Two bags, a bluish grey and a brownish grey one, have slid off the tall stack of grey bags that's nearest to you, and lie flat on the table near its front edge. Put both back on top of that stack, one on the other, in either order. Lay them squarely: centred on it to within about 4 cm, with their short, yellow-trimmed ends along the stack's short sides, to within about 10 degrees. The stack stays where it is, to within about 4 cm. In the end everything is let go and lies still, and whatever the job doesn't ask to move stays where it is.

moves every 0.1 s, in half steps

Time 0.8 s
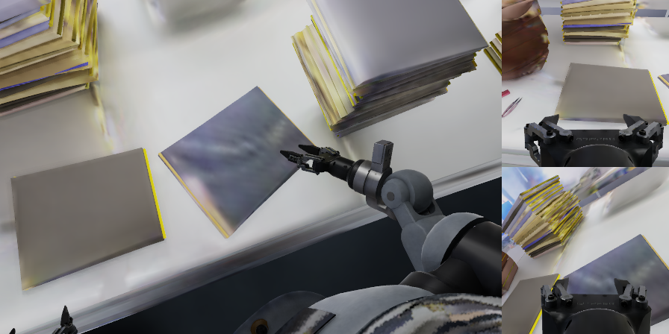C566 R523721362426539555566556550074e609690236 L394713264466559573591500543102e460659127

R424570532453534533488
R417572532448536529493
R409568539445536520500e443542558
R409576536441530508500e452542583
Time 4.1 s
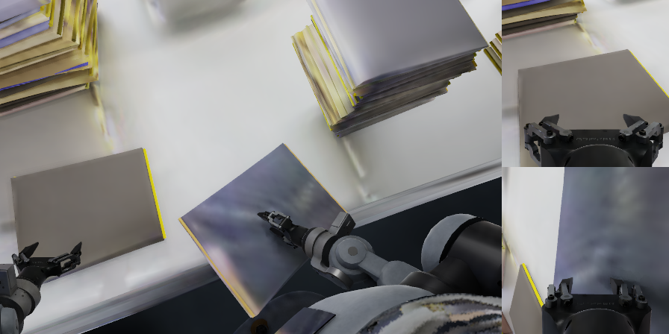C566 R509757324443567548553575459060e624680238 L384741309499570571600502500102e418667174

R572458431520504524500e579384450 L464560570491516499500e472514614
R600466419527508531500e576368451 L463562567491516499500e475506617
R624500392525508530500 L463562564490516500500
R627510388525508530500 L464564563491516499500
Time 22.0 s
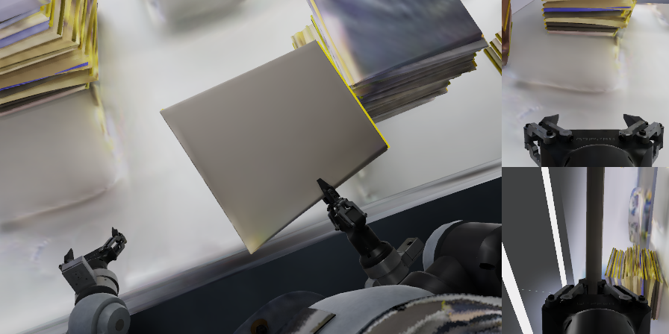C566 R533684330441475576483597519013e641653233 L404735308461564566586500551102e412658174

R572436606498510499490
R580460612496510495490
R582472613497510493490e514480512
R584488614496512492490e508494510
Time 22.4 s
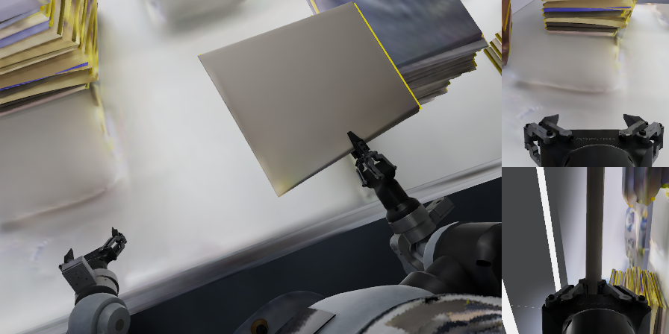C566 R549677353446479582487598516013e646647238 L404735308461564566586500551102e412658174

R590494616493514493490
R590500616491512491490
R590500616492512490490
R591502617492512490490e509514533
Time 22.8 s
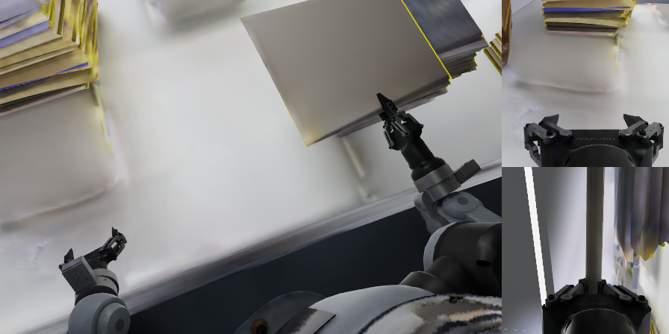C566 R565677373452487587492599510013e648646242 L404735308461564566586500551102e412658174

R593500618493512493490e506520536
R596496621493514493490
R594498621491514491490
R590498616491512491490
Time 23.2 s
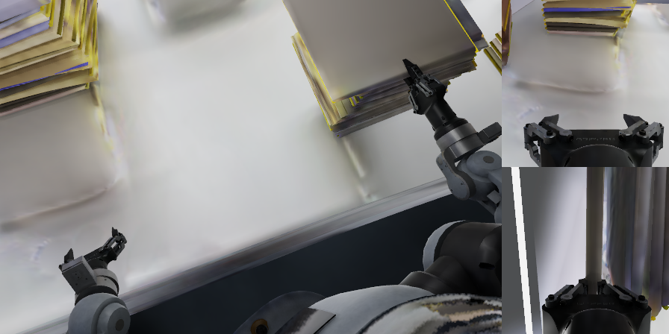C566 R585678399460497592497600502013e650649253 L404735308461564566586500551102e412658174

R589500613493512493490e501528554
R575510591493508493490e496532544
R560518571492506494490
R546528554492504494490
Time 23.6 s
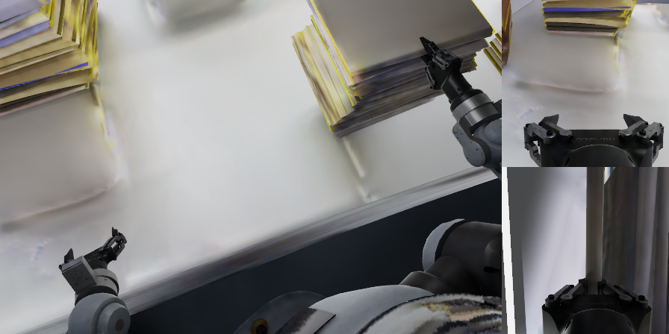C566 R597682415464504593502600496013e650653262 L404735308461564566586500551102e412658174

R537532545491502496490e495520528
R523522526492502497490e494520513
R514504512
R508498503
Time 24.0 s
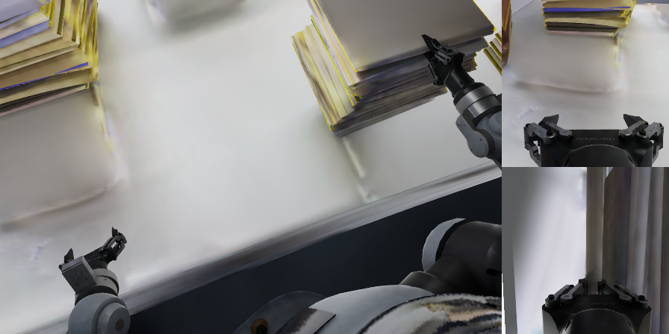C566 R600685419465509593503600492013e650655265 L404735308461564566586500551102e412658174

R506498502
R506498502
R503498502
hold
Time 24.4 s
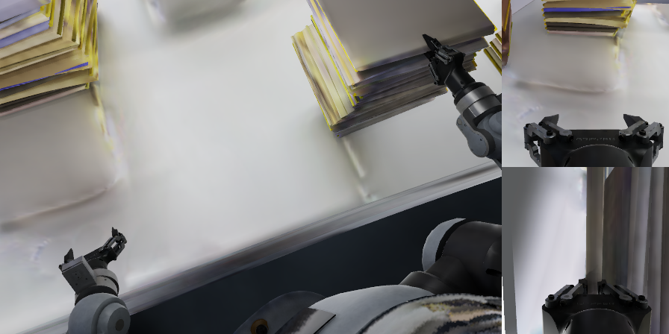C566 R601685419465509593503600492014e650655265 L404735308461564566586500551102e412658174

hold
R502498501494500498517
R502496501489500495517
R498500499474498489521
R497506498461498485511e507484505
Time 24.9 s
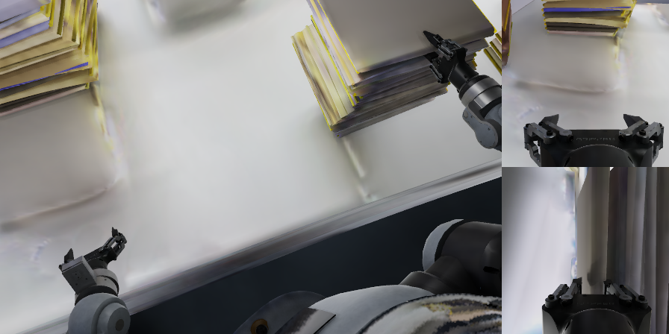C566 R602686419466520592507598481030e651651265 L404735308461564566586500551102e412658174

R495500497459498481513e504492515
R496496495460500484509
R503492471474498489506
R513492446489498495500e487526452
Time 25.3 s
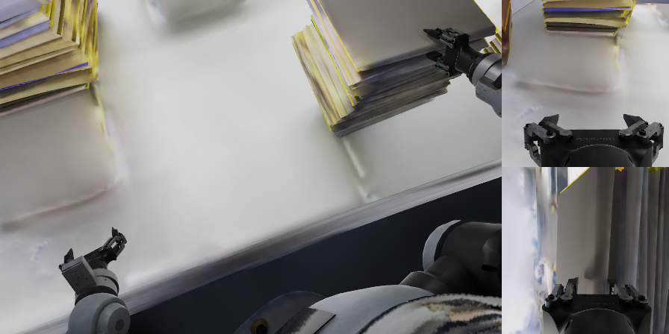C566 R603686415469548582518588456042e652649266 L404735308461564566586500551102e412658174

R528508429494500498500e473550423
R527498433
R546496427506500502537
R568502420510500502537e455532393
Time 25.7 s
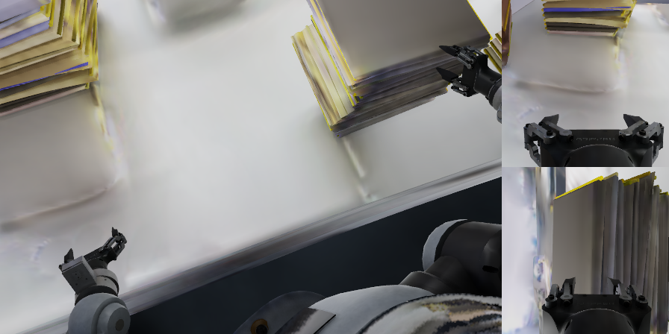C566 R610686401468546583518589458061e647655250 L404735308461564566586500551102e412658174

R571508430509502504540e452536408
R555502448510502507529
R531502473505502503518
R514508490500502500508
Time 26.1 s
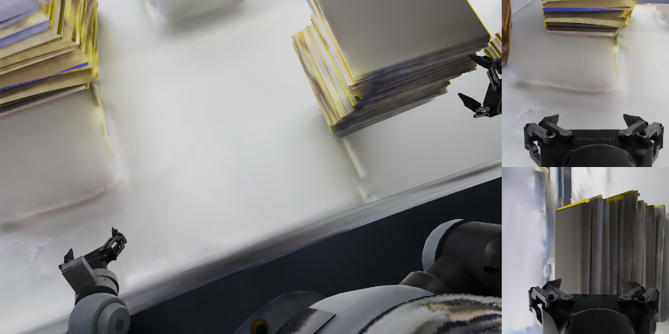C566 R619686393468540586515592463098e640659238 L404735308461564566586500551102e412658174

R501504498
R498504499
R498504499
R498504499
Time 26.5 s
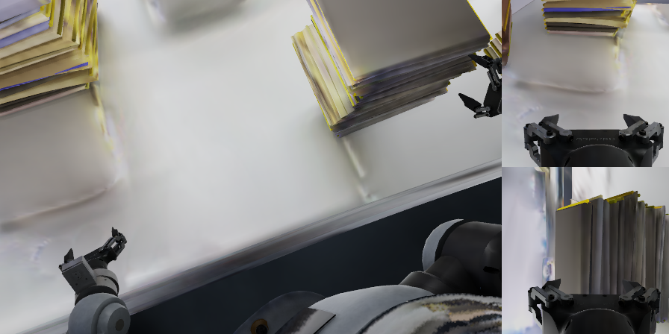C566 R619686393468540586515592463098e640659238 L404735308461564566586500551102e412658174

hold
hold
hold
hold
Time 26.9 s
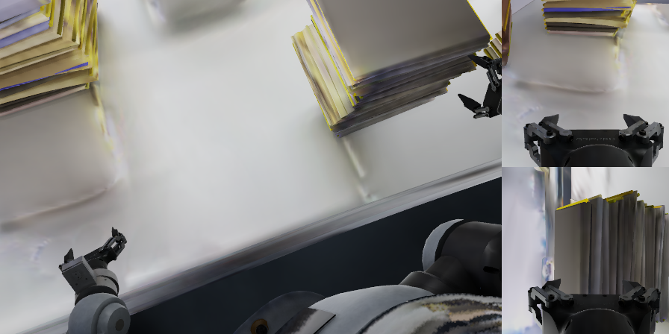C566 R619686392468541586515591462098e641659238 L404735308461564566586500551102e412658174

hold
hold
hold
hold
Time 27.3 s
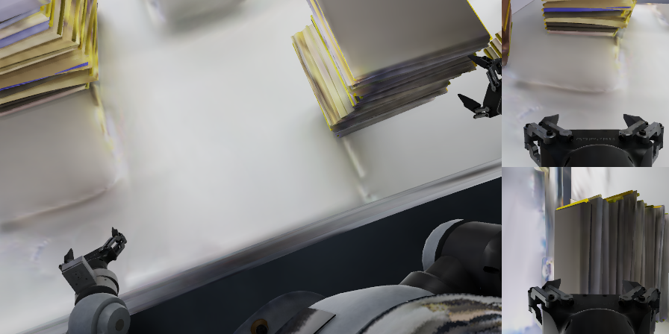C566 R619686392468541586515591462098e641659238 L404735308461564566586500551102e412658174

done
